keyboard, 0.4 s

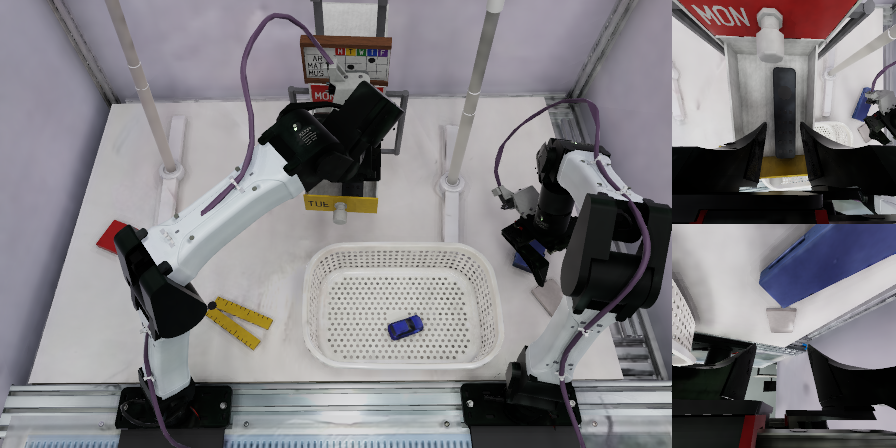R 398 865 412, 11 97 -20, 88 0 48, 80. L 10 658 506, 10 68 73, 100 -7 -7, 50. Camera 944, -2 86 51, 100 2 0

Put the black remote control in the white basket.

L> d2 f17 w3
